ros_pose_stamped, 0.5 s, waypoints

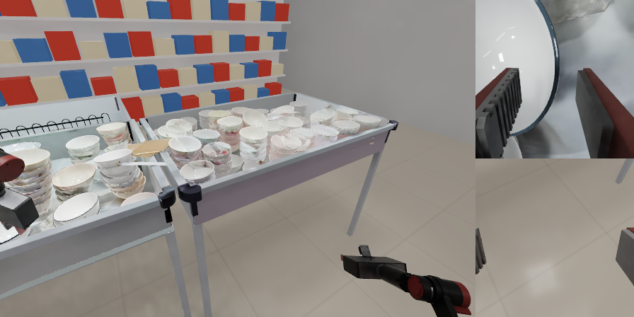R 615 -409 -115, 75 -1 -67, -2 -100 -1, 70. L 558 630 94, 20 32 -93, -15 -92 -35, 30. Base. Camera 100 -2 582, 87 0 -50, 0 -100 0
right_pose: {position: {x: 0.6149, y: -0.4089, z: -0.1148}, orientation: {x: -0.913, y: 0.014, z: -0.409, w: 0.001}}
right_gripper: {position: 0.0700}
left_pose: {position: {x: 0.5584, y: 0.6303, z: 0.0940}, orientation: {x: -0.977, y: 0.093, z: -0.084, w: 0.172}}
left_gripper: {position: 0.0297}
base: {forward: 0.0000, left: 0.0000, turn_left: 0.000}

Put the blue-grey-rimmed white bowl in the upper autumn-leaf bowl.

right_pose: {position: {x: 0.6149, y: -0.4088, z: -0.1148}, orientation: {x: -0.913, y: 0.014, z: -0.409, w: 0.001}}
left_pose: {position: {x: 0.5630, y: 0.6383, z: 0.0642}, orientation: {x: -0.977, y: 0.096, z: -0.085, w: 0.172}}
left_gripper: {position: 0.0300}
